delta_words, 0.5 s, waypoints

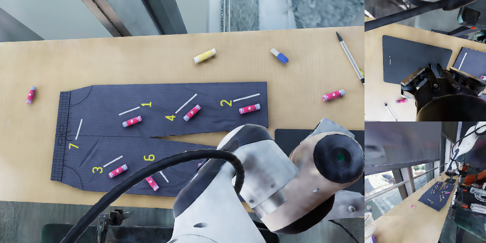R 122 834 28, -2 100 -1, -99 -3 -17, 20. Camera 850, -17 97 18, 99 17 0

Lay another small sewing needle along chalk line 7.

R right 5 down 6 away 4 tipaway 1 ccw 1 tipright 1 close 20
